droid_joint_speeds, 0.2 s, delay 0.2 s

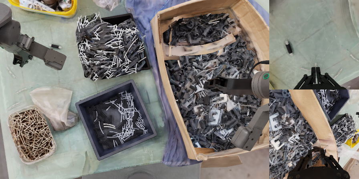R joints 64 75 -92 -117 -33 -30 29, 311 -151 179, 10 57 -82, 14 81 58, 19. L joints -65 54 100 -78 4 9 -59, 406 341 28, -1 1 -100, -95 32 1, 2. Camera 163 29 1059, 15 1 -99, 4 -100 0

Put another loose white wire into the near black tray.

[0.00, 0.00, 0.00, 0.00, 0.00, 0.00, 0.00, 0.72, 0.02, -0.01, 0.01, 0.01, 0.00, 0.00, 0.01, 1.00]
